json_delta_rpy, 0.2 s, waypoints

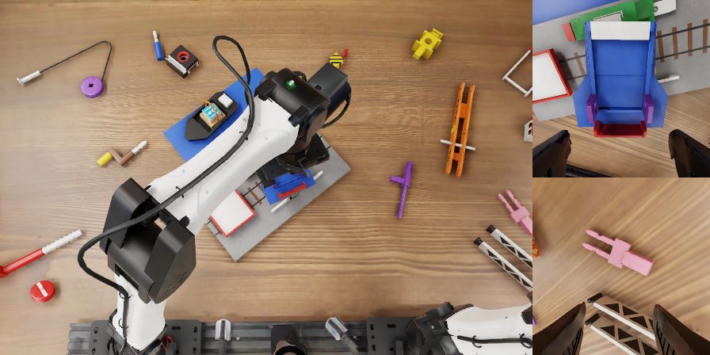R 184 -491 101, 36 14 -92, -60 -72 -34, 48. L 287 -8 149, 0 1 -100, 42 -91 0, 68. Camera 29 21 890, 31 1 -95, -1 -100 -1

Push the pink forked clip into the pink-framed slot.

{"right": {"position": {"x": 4.4, "y": -2.6, "z": -13.8}, "rotation": {"roll": 10.1, "pitch": 3.6, "yaw": -19.5}, "grip": 0.51}, "left": {"position": {"x": -0.1, "y": -0.1, "z": -0.4}, "rotation": {"roll": -0.1, "pitch": 0.1, "yaw": 0.1}, "grip": 0.75}}
